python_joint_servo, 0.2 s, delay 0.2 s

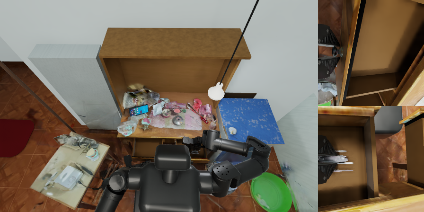R joints -65 -68 93 -135 -39 54 25, 299 -154 -68, 2 32 -95, 100 -6 0, 13. L joints 63 23 14 -145 61 41 3, 189 147 -72, 49 -50 -71, 0 -82 58, 20. Camera -128 31 1230, 54 3 -84, 3 -100 -2
right.servo_j([-1.127, -1.188, 1.623, -2.356, -0.682, 0.940, 0.435])
right.gripper.move(0.013)
left.servo_j([1.104, 0.410, 0.251, -2.522, 1.069, 0.720, 0.059])
left.gripper.move(0.020)

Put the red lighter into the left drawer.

right.servo_j([-1.182, -1.208, 1.533, -2.451, -0.849, 1.075, 0.378])
right.gripper.move(0.025)
left.gripper.move(0.006)
